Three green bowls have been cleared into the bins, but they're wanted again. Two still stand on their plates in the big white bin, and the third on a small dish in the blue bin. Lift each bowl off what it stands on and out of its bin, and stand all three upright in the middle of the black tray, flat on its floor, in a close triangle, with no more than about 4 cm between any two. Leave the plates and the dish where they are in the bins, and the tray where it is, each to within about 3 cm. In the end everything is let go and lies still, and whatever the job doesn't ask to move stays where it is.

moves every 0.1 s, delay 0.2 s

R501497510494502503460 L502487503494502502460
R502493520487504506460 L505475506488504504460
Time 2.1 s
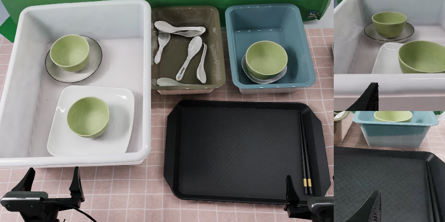C564 R577683295499531595600494503100 L429677300500525597600501499100

R502487530485505508460 L505469518484505506460
R502482536487507509463 L506472529483506508463
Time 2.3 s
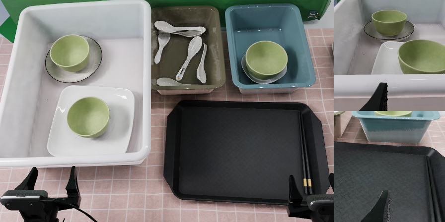C564 R577685297499540592600496503065 L429674301501530595600502498066

R502486530491506507476 L504482526487505507476
R502489529492506506492 L503491530488506506492
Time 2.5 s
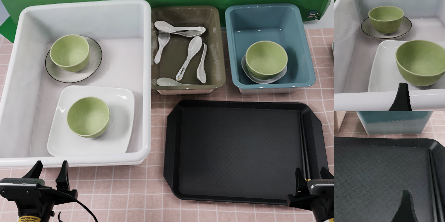C564 R577683302499548588600501500036 L430669305502539592600505495037

R502491531491506506500 L502497535487506506500
R502491534490506506500 L502497540487506506500
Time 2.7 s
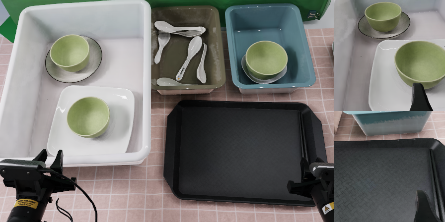C564 R577682306500553585600506497029 L431667309503546589599509492029

R502492536490506505500 L501498543488506506500
R502495536489506505500 L501501544489506505500
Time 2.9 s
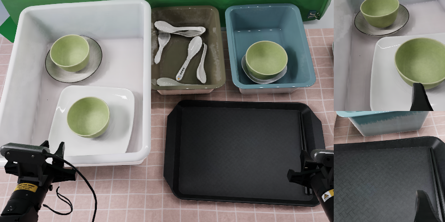C564 R578681310501557582599508494029 L431667314504552586599512488029

R502497536488507505500 L500503544488506505500
R501498525492505503500 L501502531492504503500
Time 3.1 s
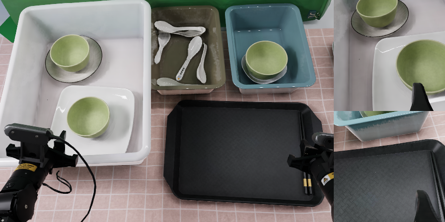C564 R578679317502563577598512488029 L431668323505559581597515483029

R501499527492505504500 L501504530492504503500
R501500531491505504500 L500507534491505504500
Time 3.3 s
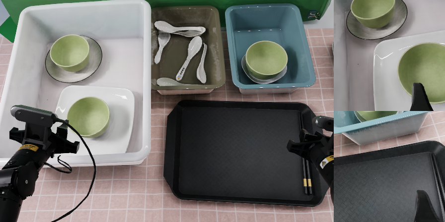C564 R579680321502567574598514484029 L431668328505563577596517480029

R500498538490506505500 L499507541490506505500
R499499528492505504500 L500506530492505504500
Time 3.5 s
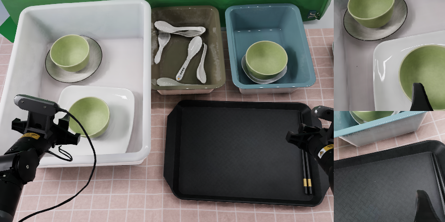C564 R579680327503572569597514481029 L431669334506567574596517477029

R499500528492506505500 L500506529492505504500
R499502532490506505500 L499508533491506504500
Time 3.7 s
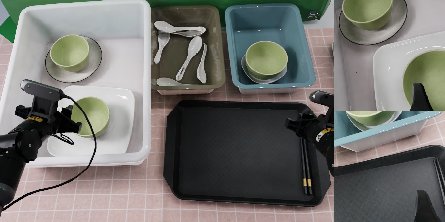C564 R579680332503576565596516477029 L432671341507572569594518472029

R499502539489507506500 L498510540489507505500
R499501528492505505500 L499508529492506504500
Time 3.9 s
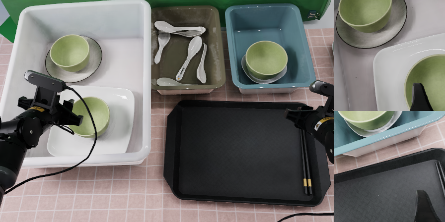C564 R579680337504579561595516473029 L432672346507575566593518469029

R499502528492506505500 L498509528492505504500
R500502532491507505500 L497510532491506504500
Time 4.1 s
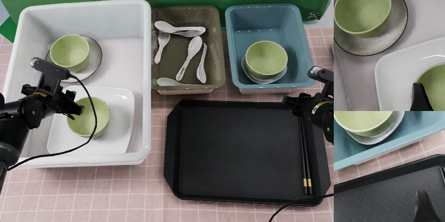C564 R579681343503582557594518469029 L432674352508579561592519464029

R500503538490509506500 L497511539490507505500
R500502527492507505500 L498509527492506504500
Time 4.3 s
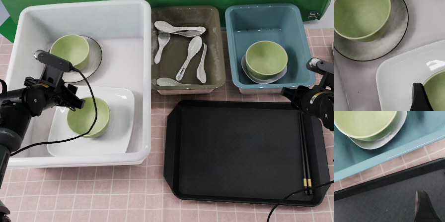C564 R579681348503585553592518466029 L431676357508581558590519462029

R500503526492507505500 L498509527492505504500
R501503530491507505500 L497510531491506504500
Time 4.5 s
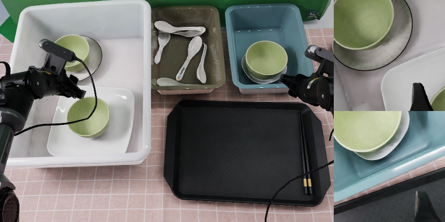C564 R578682354503588548590519461029 L431678363508584553588519457029

R501503533490507505500 L497510534491506504500
R502503526492507505500 L497509526492506504500
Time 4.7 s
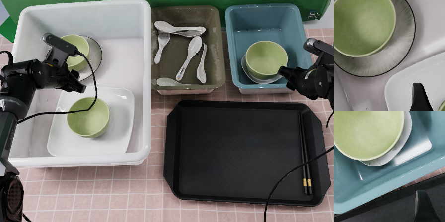C564 R578682358502590544589519458029 L431679368508586550587519454029

R502504521493506504500 L498508521494505503500
R501503518494505504500 L498506518495504503500
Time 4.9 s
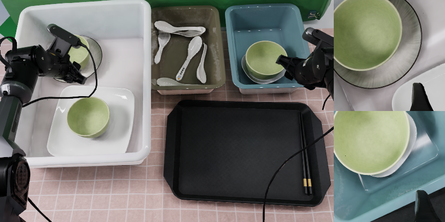C564 R578683363501592539587519454029 L430681373507589545585518451029

R501503516495505503500 L499506517495504503500
R502502513496504503500 L499505514496503503500
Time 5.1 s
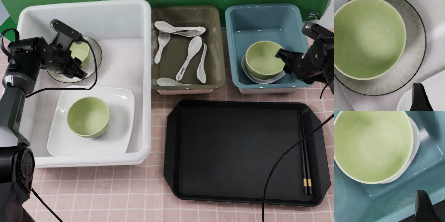C564 R578684367500593536585519451029 L430682377507590543584518448029

R502502510497504502500 L499504510496503502500
R502501509497503502500 L499503508497502502500
